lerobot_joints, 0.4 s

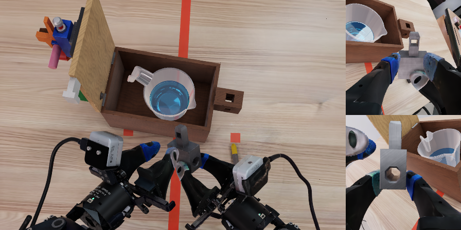R joints -4 46 -58 98 52 6 23, 217 -15 163, 65 74 -18, 59 -64 -49, 26. L joints 1 -50 59 123 -69 23 -9, 226 18 203, 71 -59 -37, -32 -75 58, 31. Camera 128 1 819, 24 1 -97, 6 -100 0
{"right_j1.pos": -4.0, "right_j2.pos": 45.8, "right_j3.pos": -57.6, "right_j4.pos": 98.2, "right_j5.pos": 51.9, "right_j6.pos": 5.8, "right_j7.pos": 23.4, "right_grip.pos": 27, "left_j1.pos": 0.8, "left_j2.pos": -49.6, "left_j3.pos": 58.7, "left_j4.pos": 122.7, "left_j5.pos": -69.0, "left_j6.pos": 22.8, "left_j7.pos": -9.0, "left_grip.pos": 32}

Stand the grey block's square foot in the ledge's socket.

{"right_j1.pos": -4.0, "right_j2.pos": 45.8, "right_j3.pos": -57.6, "right_j4.pos": 98.2, "right_j5.pos": 51.9, "right_j6.pos": 5.8, "right_j7.pos": 23.4, "right_grip.pos": 0, "left_j1.pos": -2.8, "left_j2.pos": -45.1, "left_j3.pos": 59.1, "left_j4.pos": 119.3, "left_j5.pos": -68.7, "left_j6.pos": 23.2, "left_j7.pos": -6.4, "left_grip.pos": 31}
